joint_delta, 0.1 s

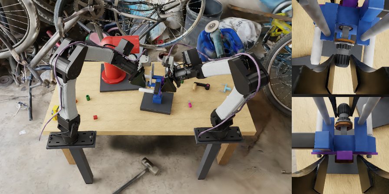R joints 26 78 34 1 -42 -31, 243 -98 549, 20 84 -50, 97 -23 -1, 57. L joints -38 104 66 -17 44 44, 269 -2 543, -10 -80 -59, -99 10 2, 29. Camera -578 26 1402, 66 -3 -75, -4 -100 0

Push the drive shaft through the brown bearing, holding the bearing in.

R500500500500500500496 L500500500500500500471
